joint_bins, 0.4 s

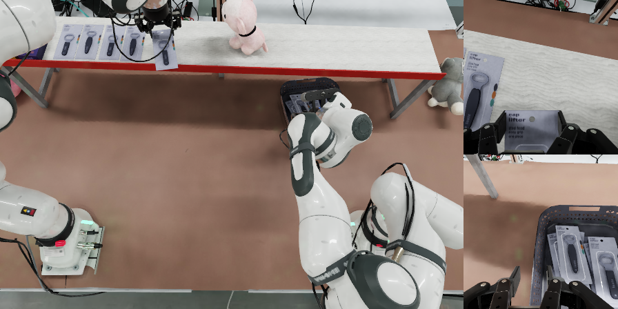R joints -34 -70 90 -162 117 138 -46, 396 -295 155, 59 22 -78, 26 -96 -8, 40. L joints -14 16 -22 -92 18 114 -51, 594 197 339, 22 6 -97, 19 -98 -2, 68. Camera -165 -25 1075, 40 -2 -92, 0 -100 2

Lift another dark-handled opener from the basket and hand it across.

89 128 140 129 151 104 97 115 135 138 130 139 129 133 158 81
